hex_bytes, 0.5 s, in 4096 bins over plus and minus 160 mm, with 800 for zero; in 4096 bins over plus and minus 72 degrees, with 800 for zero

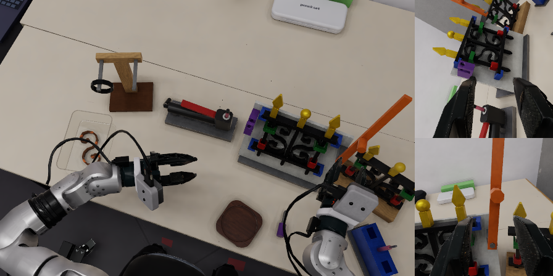R 260 686 202, 41 8 91, 90 12 -41, 39. L -33 748 221, 98 13 14, -2 82 -57, 36. Camera 922, 0 93 36, 100 0 0

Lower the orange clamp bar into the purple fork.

81E80B8027F781080F8248008008008008008008F7
